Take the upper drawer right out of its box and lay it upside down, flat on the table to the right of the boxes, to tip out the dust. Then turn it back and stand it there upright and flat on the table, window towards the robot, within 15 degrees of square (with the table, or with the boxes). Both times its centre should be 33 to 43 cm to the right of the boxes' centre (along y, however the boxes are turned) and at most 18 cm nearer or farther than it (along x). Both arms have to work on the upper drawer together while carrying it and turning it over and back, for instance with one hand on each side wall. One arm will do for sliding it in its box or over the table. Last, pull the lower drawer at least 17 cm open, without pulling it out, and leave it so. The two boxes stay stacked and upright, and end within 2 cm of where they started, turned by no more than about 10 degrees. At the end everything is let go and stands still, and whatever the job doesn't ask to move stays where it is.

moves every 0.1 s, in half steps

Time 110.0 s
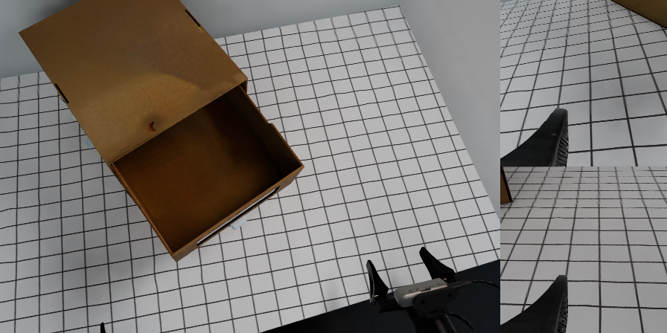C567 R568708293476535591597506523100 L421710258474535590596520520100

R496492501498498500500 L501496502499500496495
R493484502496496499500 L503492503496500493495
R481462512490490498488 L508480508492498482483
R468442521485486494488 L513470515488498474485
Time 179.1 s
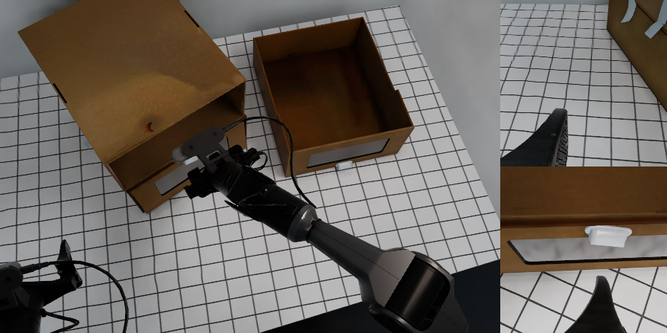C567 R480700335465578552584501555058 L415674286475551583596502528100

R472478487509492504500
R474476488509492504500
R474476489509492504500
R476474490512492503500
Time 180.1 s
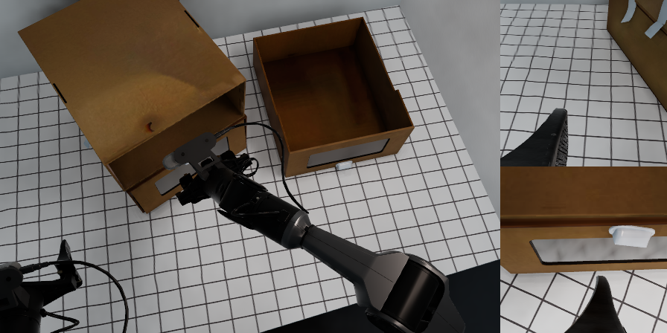C567 R477700332464577553583501555058 L415674286475551583596502528100

R488476497508492502500
R490478498508492502500
R490478498508494502500
R490478498508492502500
R490478498508492502500
R490478498508492502500
R489478495508492502500
R489478495508492502500
R488478497508492502500
R490478498508494502500
R490478498508492502500
R490478498508492502500
R490478498508492502500
R489478495508492502500
R490478498508492502500
R490478498508492502500
R490478498510492502500
R490478498510494502500
R491478496508494502500
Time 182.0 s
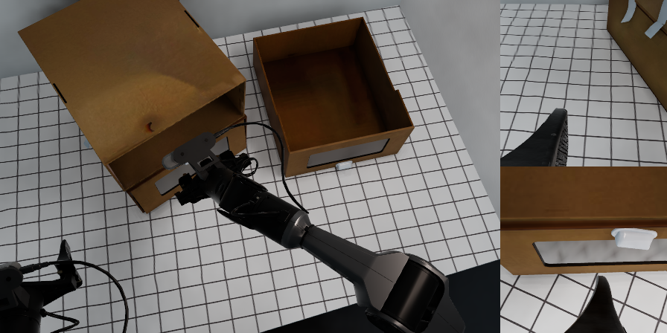C567 R476700332463577553583502556058 L415674286475551583596502528100

R493480496508494500500
R492480498508494500500
R492488498506494499500
R492494500504492499500
R489514503499492494500
R484530506496490493500
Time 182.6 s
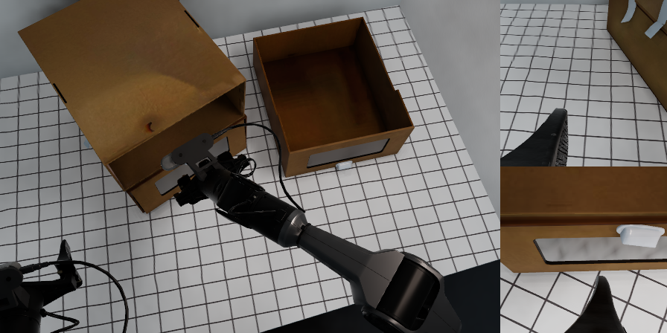C567 R475703332464578551583502556058 L415674286475551583596502528100

R480536516493490488500
R481532520493490488500
R486520517495490488500
R486508517496490491500
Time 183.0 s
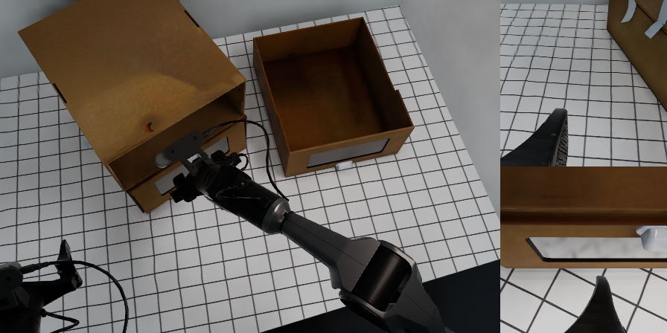C567 R473711335467584544581502558058 L415674286475551583596502528100

R486498517496490491500
R486494517498490491500
R488492514499492494500
R491492512499492494500
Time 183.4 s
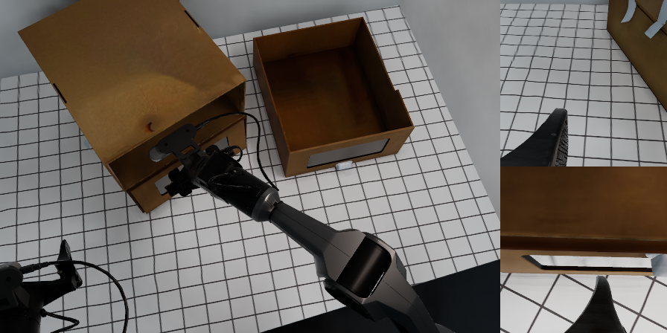C567 R470713338469587540580501560058 L415674286475551583596502528100

R494490509501492496500
R494488509501494496500
R491486510501494496500
R491484510501494496500
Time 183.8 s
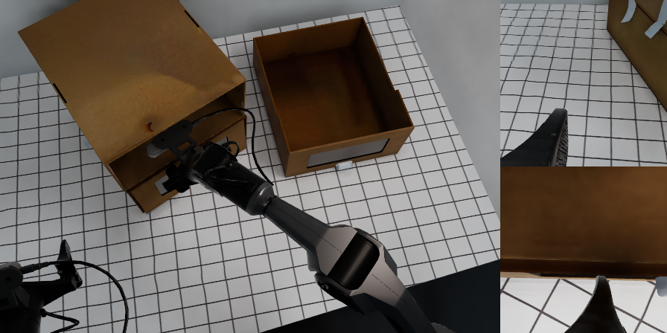C567 R469714340471588537580502560058 L415674286475551583596502528100

R495484505503494497500
R497484503505494497500
R497482503506494499500
R497480503506494499500
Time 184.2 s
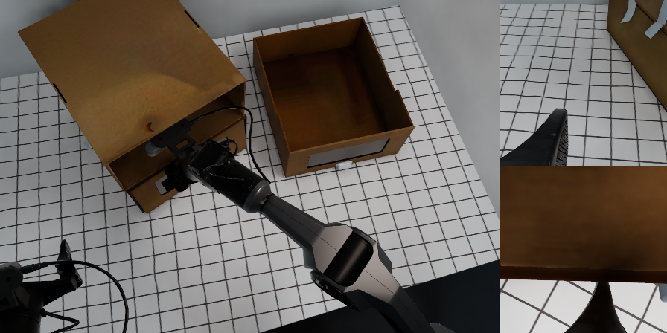C567 R469715340472589536580501560058 L415674286475551583596502528100

R498480501506494499500
R498480501506494499495
R498480501506494499495
R497478503506494499500
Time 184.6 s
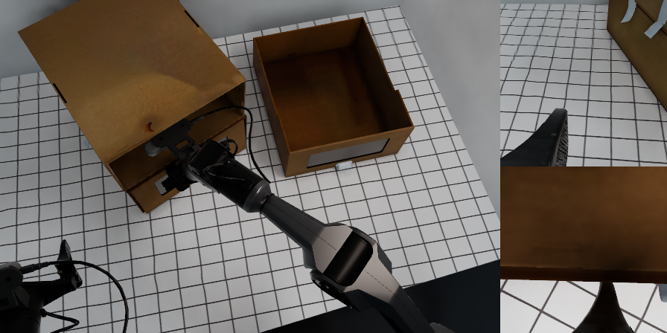C567 R469715340472589536580501560054 L415674286475551583596502528100

R498480501506494499500
R498480501508494500500
R497480503508494500500
R498480501508494500495
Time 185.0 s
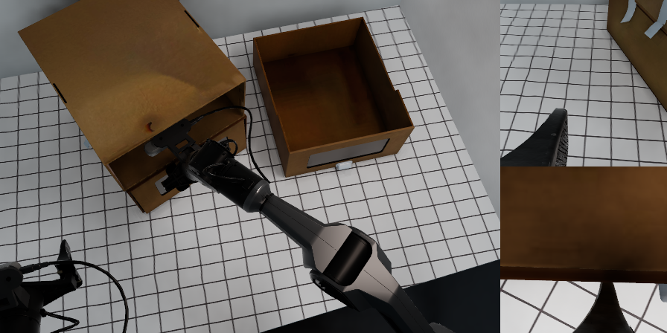C567 R469715340472589535580501560053 L415674286475551583596502528100

R498478501508494500495
R497478503508494500500
R497478503508494500500
R497478503508494500500
R497478503508494500500
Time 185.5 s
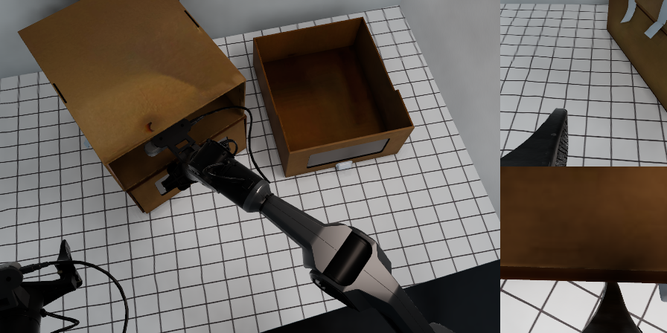C567 R469715340472589535580501560049 L415674286475551583596502528100

R497478503508494500460
R498480501506494501460
R494480501505494503466
R490480498505494503470
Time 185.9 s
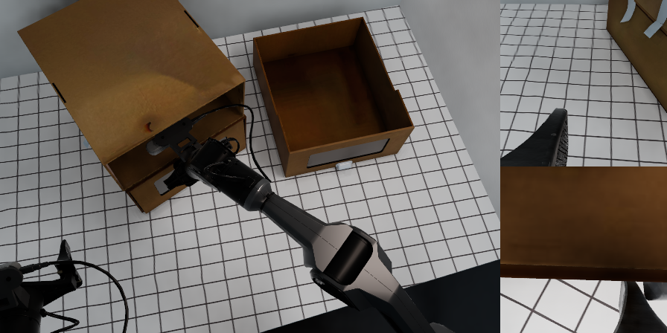C567 R470715341474589536580500560030 L415674286475551583596502528100

R490480498505494503470
R490480498505494503470
R490480498505494503490
R490480498505494503490
R492482498505494503490
R492482498505494503490
R492484498503494503490
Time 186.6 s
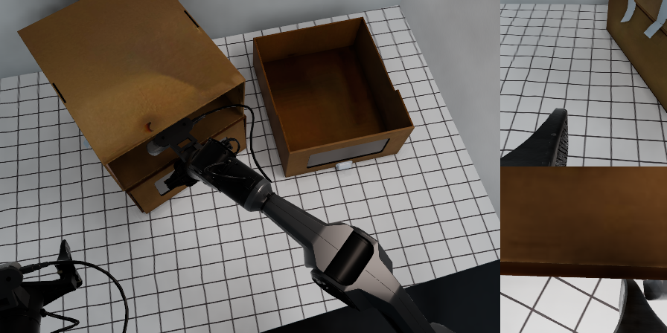C567 R470715341474589536580500560030 L415674286475551583596502528100

R490484500503494503490
R490482500505494503490
R490482500505494503490
R490484500503496503490
R490484500503496503490
R490482500505494503490
R490482500505494503490
R490482500505496503490
R490482500503496503490
R490484500503494503490
R490482500505494503490
R490482500505494503490
R490484500505496503490
R490482500505496503490
R490484500503496503490
R490484500505494503490
R490482500505494503490
R490484500505496503490
R490484500505496503490
R490484500503496503490
R490484500503496503490
R490482500505496503490
R493484494505494503490
R496484491503496503490
R505484479503496503490
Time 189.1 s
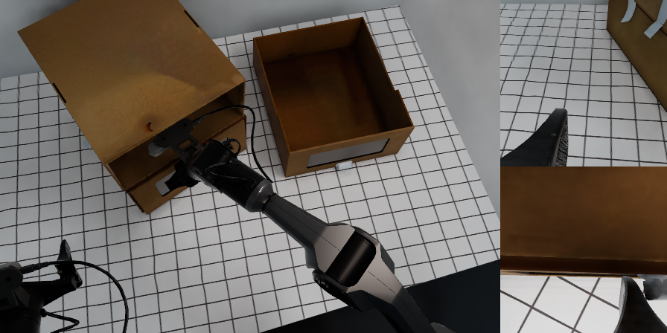C567 R471715340473589536580499560031 L415674286475551583596502528100

R512484468503496503490
R524486450503496503490
R534488438503496503490
R540488429503496503490
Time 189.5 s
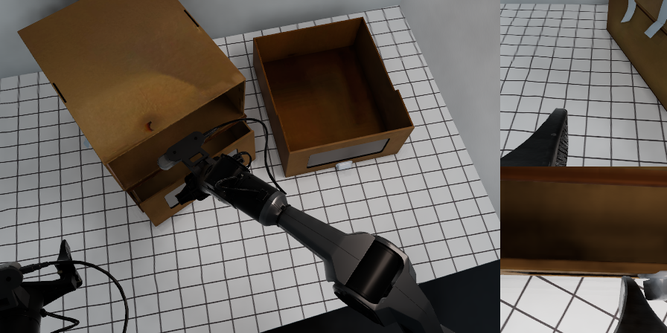C567 R477715332474590536580499560031 L415674286475551583596502528100

R540488427503496503490
R540488427503496503490
R540490427505496503490
R540490427505496503490
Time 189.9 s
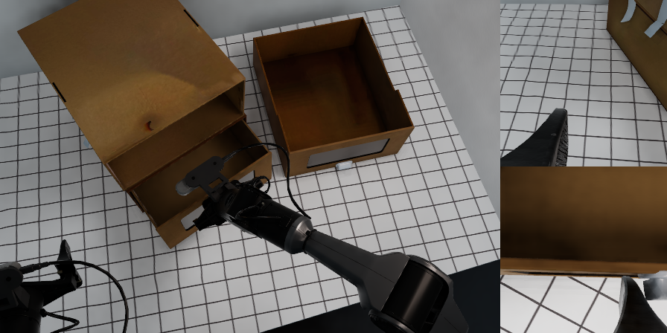C567 R486715320474590536580499560030 L415674286475551583596502528100

R540490429505496503490
R522490454505496503490
R521490456505496503490
R529490449503496503490
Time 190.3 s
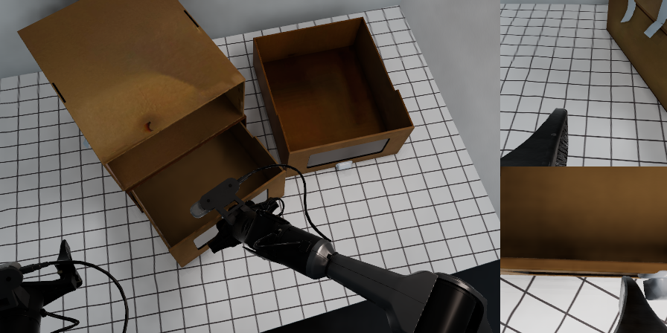C567 R493715310474590536580499560030 L415674286475551583596502528100

R532490444503496503490
R529490449503496503490
R517492463505496503490
R508492475505496503490
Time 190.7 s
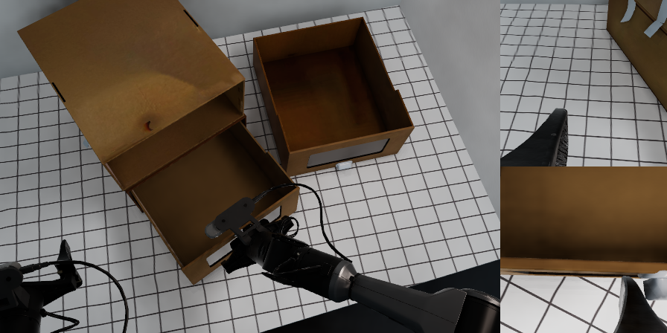C567 R499714302474590536580499560030 L415674286475551583596502528100

R500492490505496503490
R494492499505496503490
R491490502505496503490
R491490502505496503490
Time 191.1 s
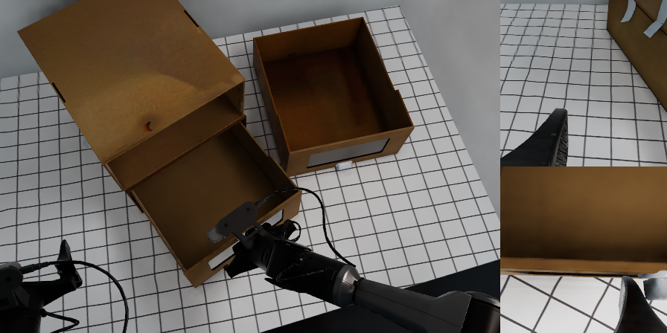C567 R500714301474590536580499560030 L415674286475551583596502528100

R491490502503496503514
R491490502503496503507
R491490504505496503520
R495496505501502502514
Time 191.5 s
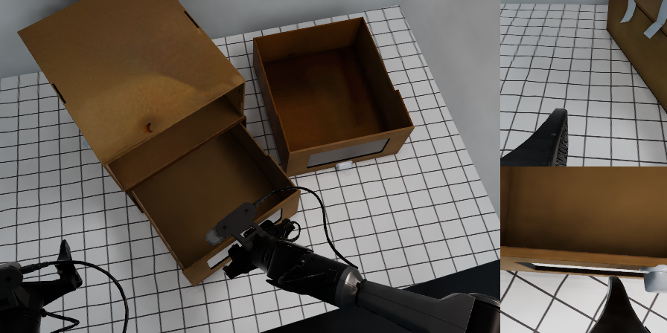C567 R498712300471588537578499563048 L415674286475551583596502528100

R502482500500504502515
R510468494498506500508
R518444486499506498500
R526434478495506497500
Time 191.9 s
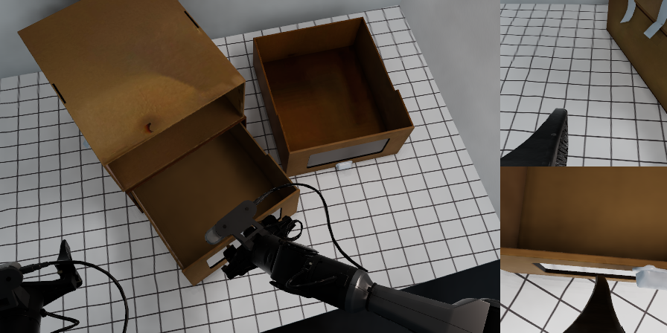C567 R498704300468586539577500564059 L415674286475551583596502528100

R528448478493506494500
R525466483493508494500
R519492488494508492500
R514506493494508492500
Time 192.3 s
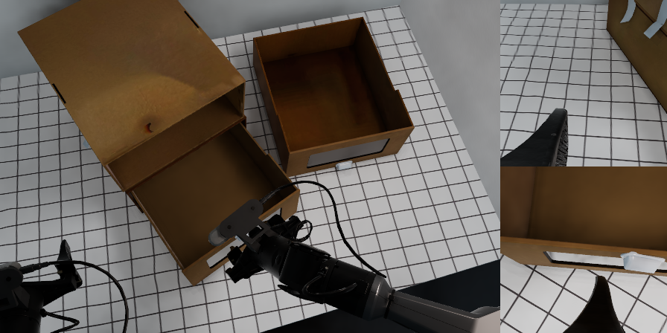C567 R500696297468586539577500564059 L415674286475551583596502528100

R511512497493508494500
R511512498493508494500
R511514498493508494500
R511514498495508495500
R511514498495508495500
R511514498493508494500
R512514501495508495500
R512514501495508495500
R510514500495508495500
R512516501495508495500
R512516501493508494500
R512516501493508494500
R510514500495508495500
R511516498495508495500
R510516500495508495500
R512516501495508495500
R512514501495508495500
R512516501495508495500
R512516501495508495500
R512516501495508495500
R512516501495508495500
R512516501493508494500
R510516500495508495500
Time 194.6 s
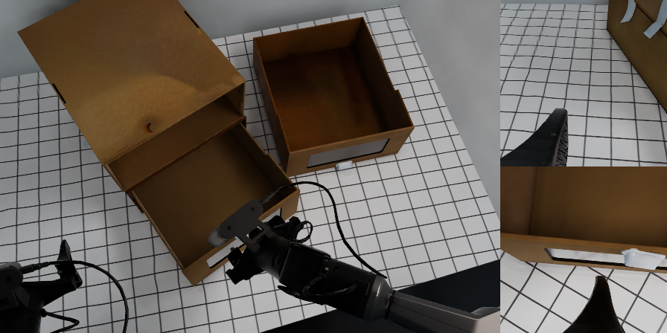C567 R500696297468587538577500564059 L415674286475551583596502528100

R508514500495506495500
R506512499495504495500
R506512499497504495500
R504512499497504495500
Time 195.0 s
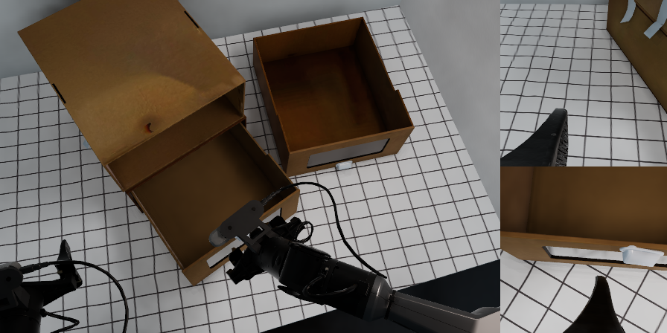C567 R501696297469587538577500563059 L415674286475551583596502528100

R504512501497504497500
R506512501497504497500
R504512501497504497500
R504512501497504497500
R504512501497504495500
R504512501
R504512501
R504512501
R504512501
R502508500
R502508500
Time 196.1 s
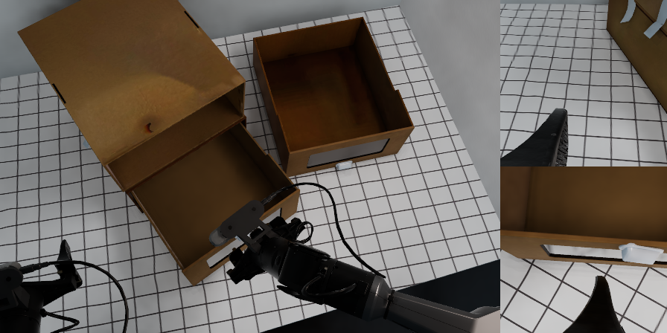C567 R501697297470588538578500563059 L415674286475551583596502528100

R501508502
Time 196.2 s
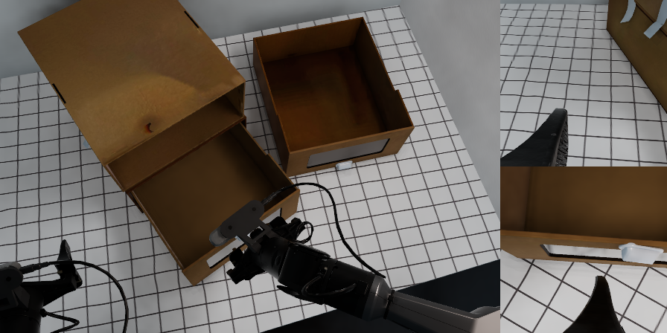C567 R501697297470588538578500563059 L415674286475551583596502528100

done
